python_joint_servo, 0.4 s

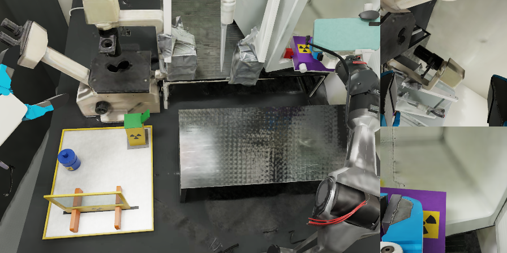R joints -28 97 -95 39 26 91, 571 -499 311, 89 -22 -39, -21 -97 6, 11. L joints 34 70 -73 -69 51 87, 453 265 382, 92 -36 -16, 32 44 84, 125. Camera -3 10 856, 50 -12 -86, -14 -99 6
right.servo_j([-0.485, 1.701, -1.656, 0.685, 0.457, 1.587])
right.gripper.move(0.011)
left.servo_j([0.587, 1.213, -1.270, -1.196, 0.891, 1.511])
left.gripper.move(0.125)

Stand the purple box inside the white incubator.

right.servo_j([-0.480, 1.855, -1.922, 0.701, 0.448, 1.608])
right.gripper.move(0.000)
